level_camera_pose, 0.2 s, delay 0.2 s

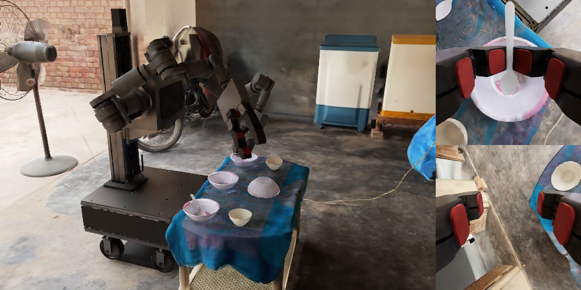R 141 539 1436, 34 70 -63, -36 72 60, 106. L 115 822 2048, -40 90 -19, -38 3 92, 2. Camera 878, 0 34 94, 100 0 0
R535635609534570437464572560106 L529705762460590481462503592002

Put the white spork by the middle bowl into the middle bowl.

R535635608533570437465572560106 L530704763461590481462503592037
